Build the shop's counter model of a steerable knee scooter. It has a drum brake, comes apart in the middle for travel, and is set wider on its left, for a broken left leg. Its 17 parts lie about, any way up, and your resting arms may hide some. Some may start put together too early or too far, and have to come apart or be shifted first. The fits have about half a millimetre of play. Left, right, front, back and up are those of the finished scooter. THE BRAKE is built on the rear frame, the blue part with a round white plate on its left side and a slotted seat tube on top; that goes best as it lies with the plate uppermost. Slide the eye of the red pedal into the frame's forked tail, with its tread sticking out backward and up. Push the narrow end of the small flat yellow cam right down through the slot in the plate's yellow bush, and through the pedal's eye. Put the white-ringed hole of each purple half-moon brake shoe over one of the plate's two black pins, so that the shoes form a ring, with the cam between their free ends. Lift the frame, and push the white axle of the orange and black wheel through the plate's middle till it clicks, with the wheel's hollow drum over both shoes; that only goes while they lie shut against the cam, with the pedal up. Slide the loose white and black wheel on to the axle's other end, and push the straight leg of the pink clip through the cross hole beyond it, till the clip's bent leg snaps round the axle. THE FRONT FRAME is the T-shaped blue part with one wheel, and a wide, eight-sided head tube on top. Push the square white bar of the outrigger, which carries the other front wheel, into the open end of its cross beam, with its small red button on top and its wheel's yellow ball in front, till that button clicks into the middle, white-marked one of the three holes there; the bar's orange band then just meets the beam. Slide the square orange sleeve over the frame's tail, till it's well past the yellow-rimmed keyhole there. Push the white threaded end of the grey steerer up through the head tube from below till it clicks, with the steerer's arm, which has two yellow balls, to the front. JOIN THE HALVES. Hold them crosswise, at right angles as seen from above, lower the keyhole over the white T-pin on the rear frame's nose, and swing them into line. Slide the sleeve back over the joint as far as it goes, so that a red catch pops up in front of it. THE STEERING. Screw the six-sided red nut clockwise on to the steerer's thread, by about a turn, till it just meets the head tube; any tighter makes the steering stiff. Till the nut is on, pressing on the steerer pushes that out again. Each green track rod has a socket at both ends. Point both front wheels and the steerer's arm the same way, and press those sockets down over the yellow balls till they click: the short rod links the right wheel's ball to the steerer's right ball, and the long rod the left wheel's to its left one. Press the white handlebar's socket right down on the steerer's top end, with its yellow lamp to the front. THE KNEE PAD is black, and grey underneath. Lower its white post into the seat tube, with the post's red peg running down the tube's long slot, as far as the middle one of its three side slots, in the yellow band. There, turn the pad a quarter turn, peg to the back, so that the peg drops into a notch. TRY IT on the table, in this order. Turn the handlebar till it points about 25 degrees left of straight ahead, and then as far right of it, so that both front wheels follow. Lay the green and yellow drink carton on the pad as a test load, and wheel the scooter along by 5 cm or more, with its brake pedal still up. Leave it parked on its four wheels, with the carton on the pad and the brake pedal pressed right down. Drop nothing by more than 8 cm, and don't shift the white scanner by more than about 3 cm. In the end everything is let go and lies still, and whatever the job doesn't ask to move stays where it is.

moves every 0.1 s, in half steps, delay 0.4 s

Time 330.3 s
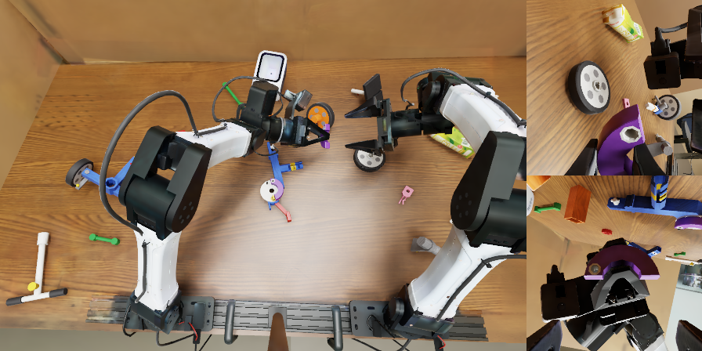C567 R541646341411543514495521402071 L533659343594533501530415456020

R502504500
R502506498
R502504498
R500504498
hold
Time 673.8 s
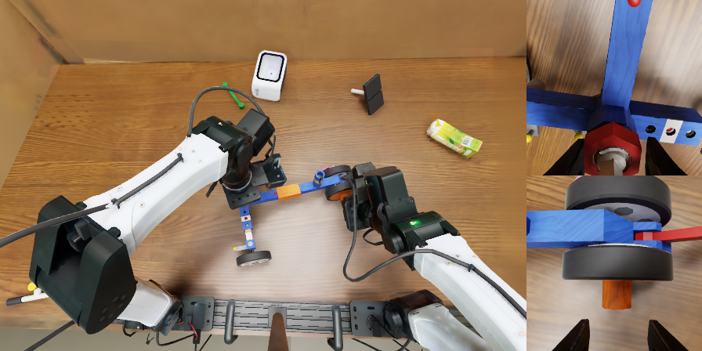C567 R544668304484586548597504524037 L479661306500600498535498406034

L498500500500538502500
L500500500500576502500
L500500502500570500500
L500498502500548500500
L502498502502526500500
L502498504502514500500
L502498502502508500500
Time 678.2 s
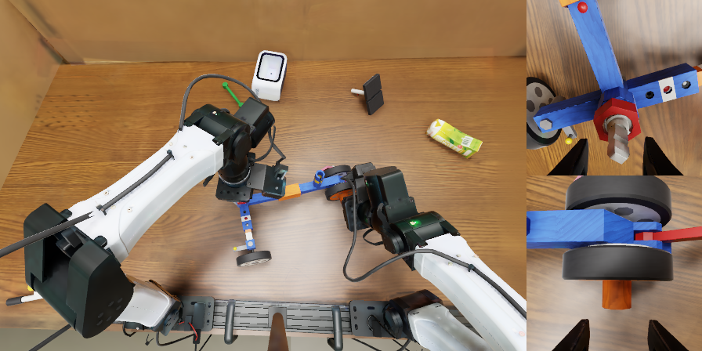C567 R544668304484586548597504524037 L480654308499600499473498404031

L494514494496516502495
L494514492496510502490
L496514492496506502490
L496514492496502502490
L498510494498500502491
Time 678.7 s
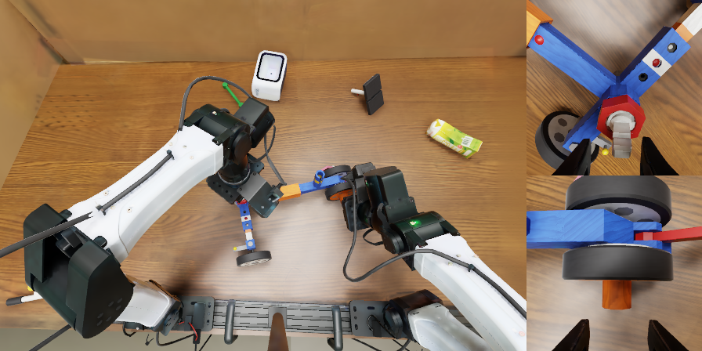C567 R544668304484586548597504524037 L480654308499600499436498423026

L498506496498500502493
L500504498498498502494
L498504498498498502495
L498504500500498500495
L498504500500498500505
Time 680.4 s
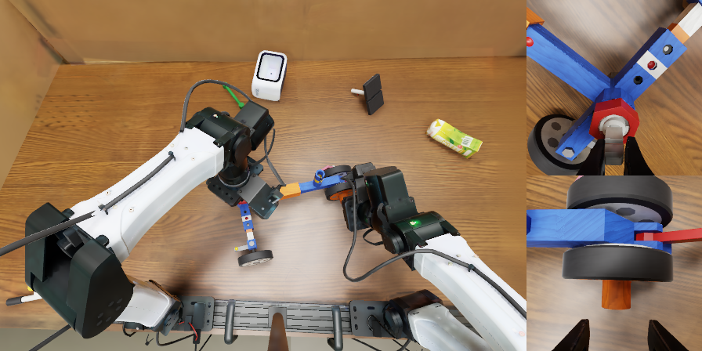C567 R544668304484586548597504524037 L480655307498600498445497417011

L500502500498416500500
L500502498498418500500
L500502498498432500500
L500502498498446500500
L500502498498466500500
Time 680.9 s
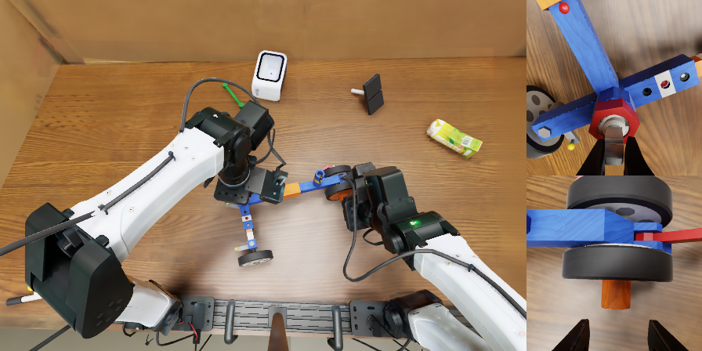C567 R544668304484586548597504524037 L479655307499600498489498401011

L500502498498480500500
L500502498498488500500
L500502498498494500500
hold
hold
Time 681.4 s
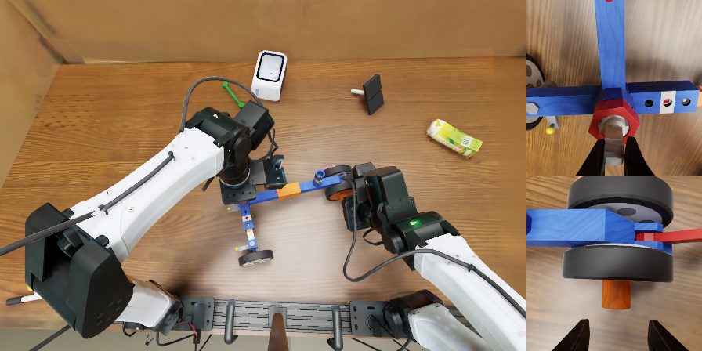C567 R544668304484586548597504524037 L479655307499600498520499402011

hold
L500502498498500500529
L500502498498500500529
L500500500498500502516
hold
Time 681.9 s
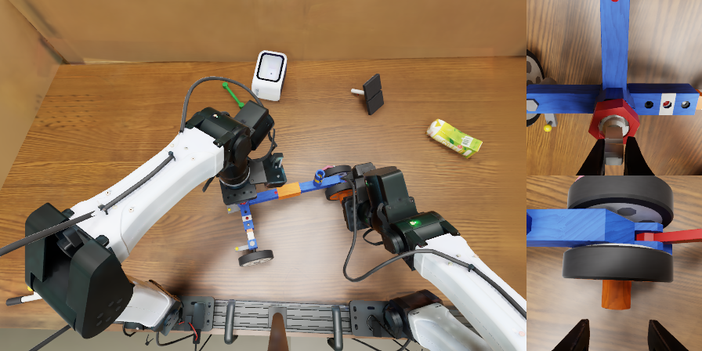C567 R544668304484586548597504524037 L479655307499600498522499403011

L500500504
L500498506
L500496506
L500496506
L502496506
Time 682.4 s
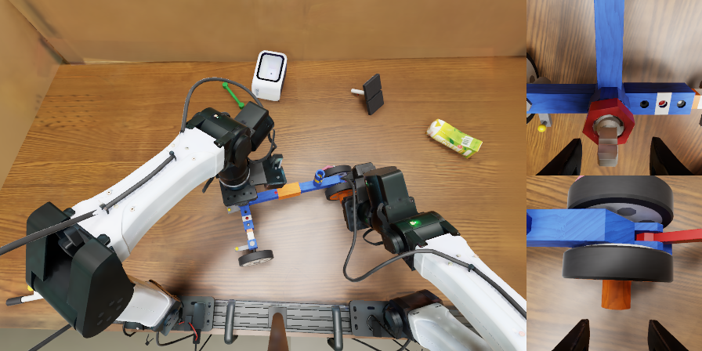C567 R544668304484586548597504524037 L479656306499600496523497403040

L502494506
L502494506
L500496506
L500498504
hold
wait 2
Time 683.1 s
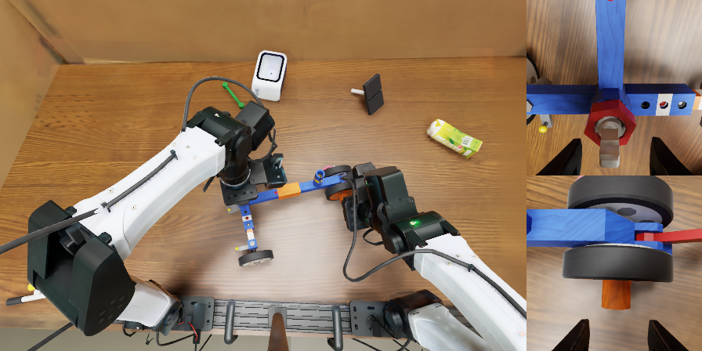C567 R544668304484586548597504524037 L479655306499600497523497403040

hold
L500486500
L500470500
L502458502
L502456504
L502472502
L502486502
L500494500
L500494500
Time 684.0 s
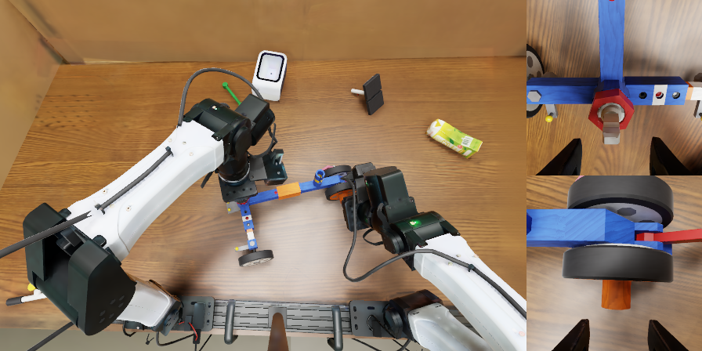C567 R544668304484586548597504524037 L479650306499600496523497403040

L500496500
hold
hold
L500496498
hold
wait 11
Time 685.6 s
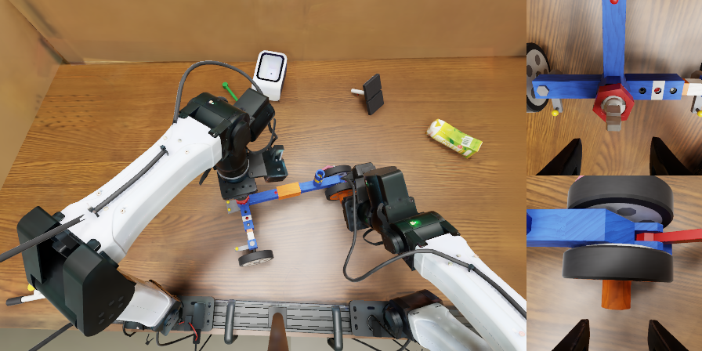C567 R544668304484586548597504524037 L479648307499600497523497403040

R500482500500500500515 L486498497502490498500
R500464500500500500515 L472494495504480496500
R498418506504500502507 L437488487508458494500
R495374518508500504500 L413488484512438493500
R493348522512498503500 L397486481514422491500
R493342522512498503500 L391486481514414489500
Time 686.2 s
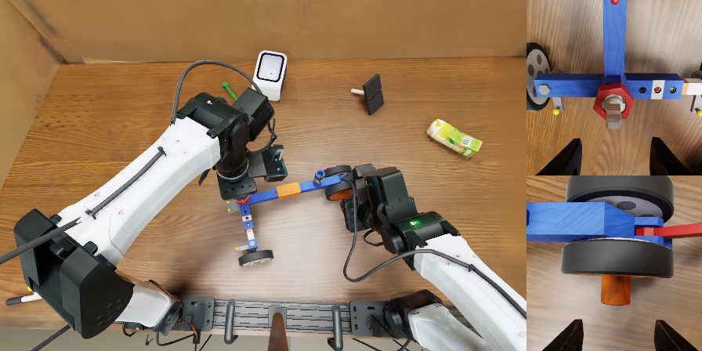C567 R545669301485588544597504524051 L478646306500600499525499403040

R482362533512496505500 L389488481514410489500
R470382545514494505500 L391490481512410489500
R443428569516490505500 L391490479512412489500
R424464586516488507500 L391492479511412487500
R411486598518486507500 L391492477511414487500
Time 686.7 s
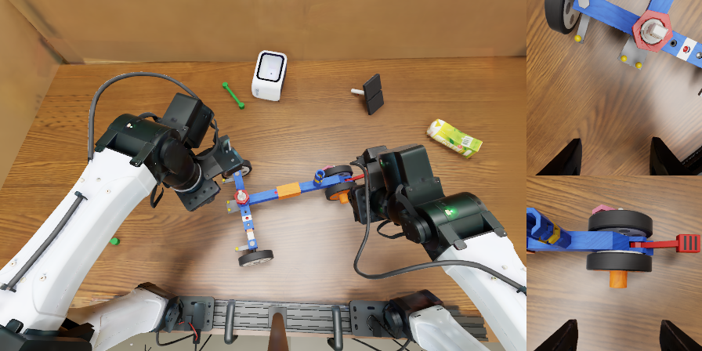C567 R545642303485587547597504524051 L457640302505599512568505427040

R409492603518488507500 L393492477509414486500
R405490605520488507500 L399494479509420484500
R407490607520488507500 L407496478509424482500
R407490607520488505500 L433498485507442484500
R407490609522488505500 L456500492507458486500
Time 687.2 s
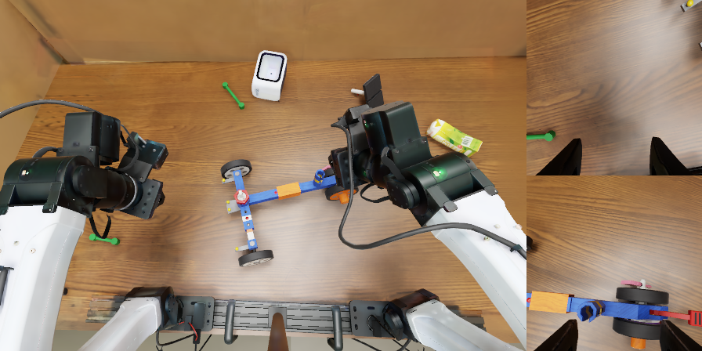C567 R530634322476579556594505534051 L431634298498596528598507481040

R405490609522486505500 L480502501505476488500
R405492609522486503500 L492504506504488492500
R403492607522484503500 L500504510504496494500
R399492607524484505500 L500504510502498494500
R399494605524482505500 L502504508502498494500
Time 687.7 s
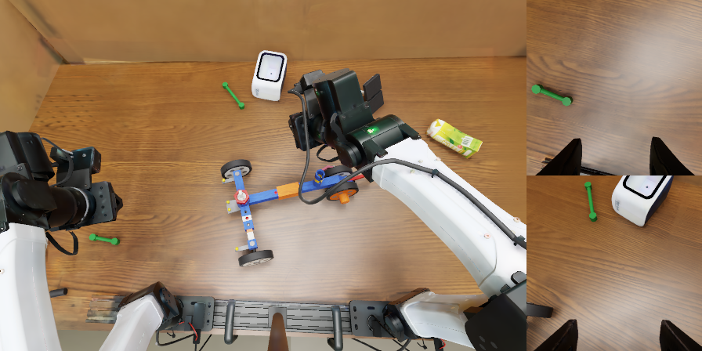C567 R511634345466568564590505542051 L417632293492595531598501522040

R399498603522482505500 L500504508
R416528580518484503500 L500504508
R429554560514486501500 L500506506
R453598528506490500500 L500506504
R469626512502492498500 L500504502
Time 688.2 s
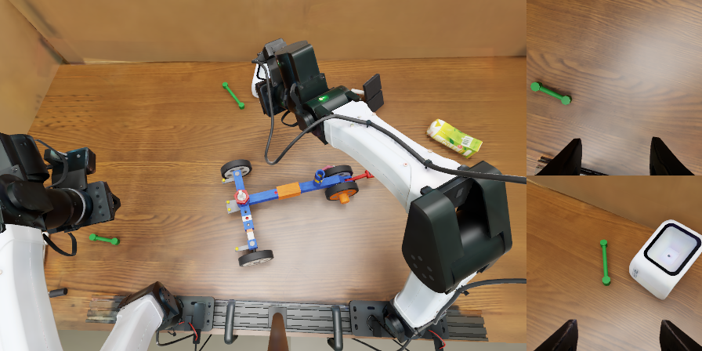C567 R493634370458556571587501550051 L417632294493594533597500523040

R482652495496494496500
R489680485490494492500
R487682487490494492500
R486670491490494492500
R480628497492494494500
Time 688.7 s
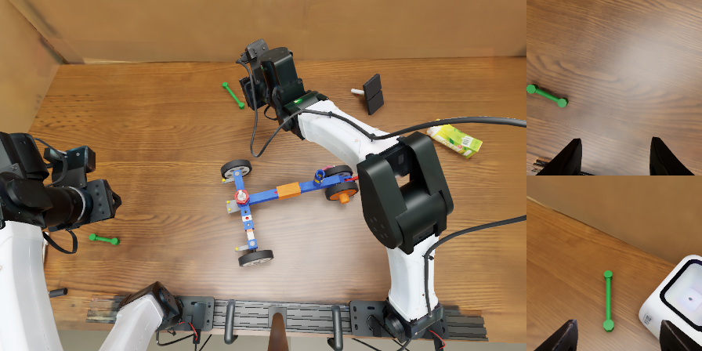C567 R485648380453546576585499553051 L417633294494594533597498523040

R478592499494494496500
R476544501
R476508503
R476492505504496502500
R476494503
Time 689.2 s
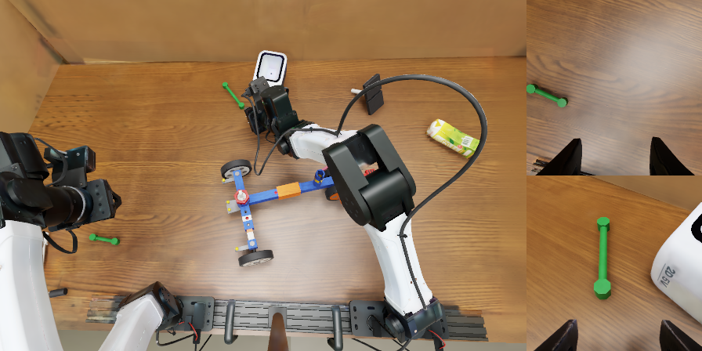C567 R485678379455552572584499554051 L417633295494594533597498523040

R478496501
R480500499
R486506497
R492508498
R498508498
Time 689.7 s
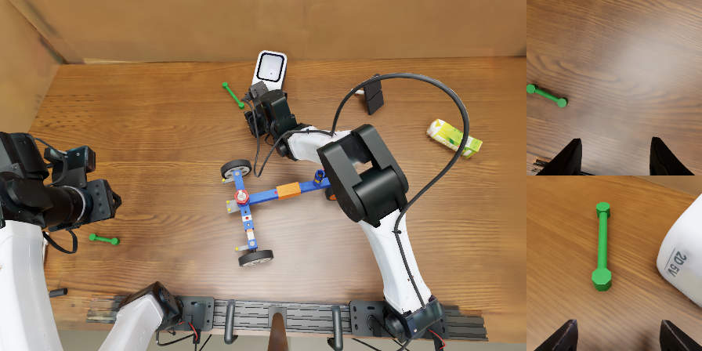C567 R483678380454551573584499554051 L417633295494594533597498523040

hold
hold
hold
R492502508500498500494
R487504515502498500494
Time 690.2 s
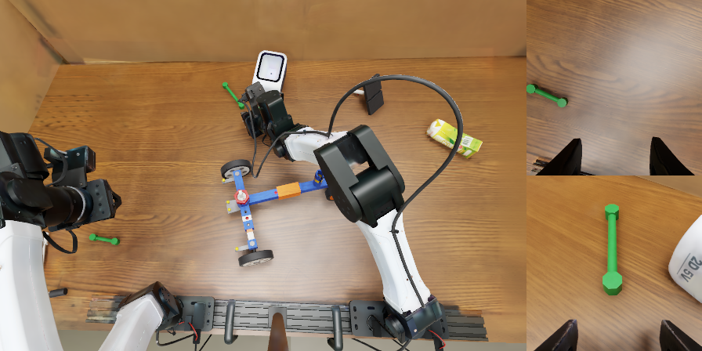C567 R482679380453551572583499555052 L417633295494594533597498523040

R479512523502498500493
R479520521
R479522519
R486516511
R488510511500498500500
R491510512
